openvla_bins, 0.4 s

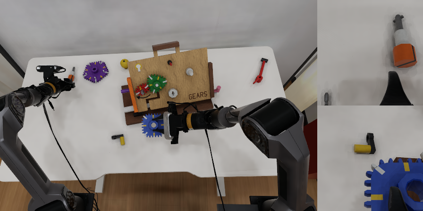R -7 72 803, -83 13 54, -5 -99 15, 32. L -419 -108 972, 5 -33 94, 100 -1 -6, 44. Camera 873, -6 -41 -91

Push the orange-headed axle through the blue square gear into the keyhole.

149 94 115 179 122 113 0 128 128 128 128 128 128 114
